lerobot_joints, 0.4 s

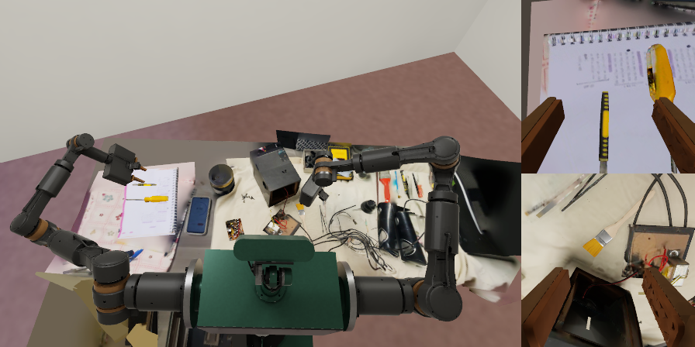R joints 15 81 151 100 101 -63 28, 375 -164 190, 0 -2 -100, -83 55 -1, 41. L joints -133 -32 135 -81 -102 79 78, 499 517 112, 4 -59 -81, -100 -5 -1, 48. Camera -130 32 1237, 50 -1 -87, 2 -100 2
{"right_j1.pos": 15.4, "right_j2.pos": 80.9, "right_j3.pos": 150.8, "right_j4.pos": 100.4, "right_j5.pos": 101.3, "right_j6.pos": -62.5, "right_j7.pos": 28.0, "right_grip.pos": 57, "left_j1.pos": -132.9, "left_j2.pos": -32.3, "left_j3.pos": 134.6, "left_j4.pos": -80.7, "left_j5.pos": -101.5, "left_j6.pos": 79.2, "left_j7.pos": 77.7, "left_grip.pos": 67}

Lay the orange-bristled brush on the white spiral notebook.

{"right_j1.pos": 12.3, "right_j2.pos": 80.9, "right_j3.pos": 150.3, "right_j4.pos": 100.5, "right_j5.pos": 97.5, "right_j6.pos": -61.9, "right_j7.pos": 7.6, "right_grip.pos": 56, "left_j1.pos": -132.7, "left_j2.pos": -32.3, "left_j3.pos": 134.8, "left_j4.pos": -80.5, "left_j5.pos": -101.2, "left_j6.pos": 79.2, "left_j7.pos": 77.5, "left_grip.pos": 65}
